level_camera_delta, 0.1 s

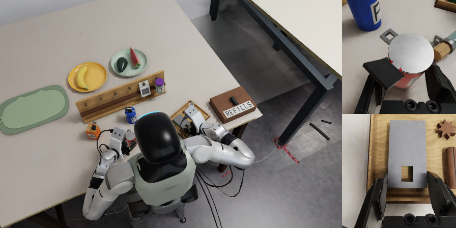R 83 1085 620, -50 71 50, 71 1 71, 46. L -169 1063 543, 44 47 76, 87 -1 -49, 42. Camera 1104, 0 84 54, 100 -1 0

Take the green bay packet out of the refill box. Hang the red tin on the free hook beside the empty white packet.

R500500500500500500454 L500500500500500500458
